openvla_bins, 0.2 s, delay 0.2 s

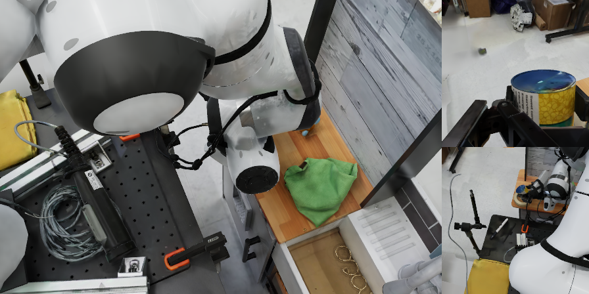R 36 -134 992, -6 -55 83, 100 -5 4, 64. Camera 923, 0 -46 -89

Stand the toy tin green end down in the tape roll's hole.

128 128 128 127 128 127 70
